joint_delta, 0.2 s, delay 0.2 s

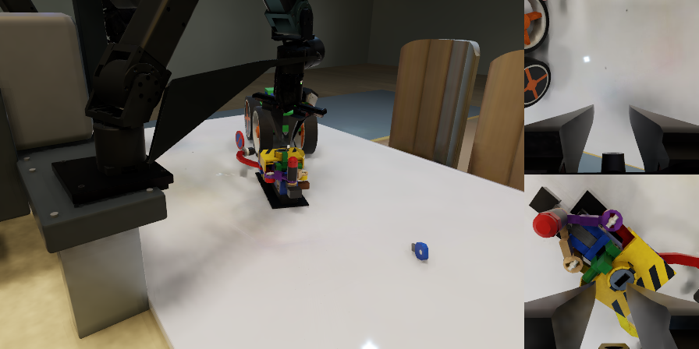R joints 17 126 83 -41 -4 0, 393 -118 141, 5 12 -99, -28 95 11, 27. L joints 12 65 30 -28 7 -68, 248 279 223, 42 0 -91, -88 23 -41, 37. Camera -146 -737 383, 56 74 -37, 79 -61 0

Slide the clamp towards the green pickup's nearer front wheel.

R482478449556466286495 L500500500500500500499
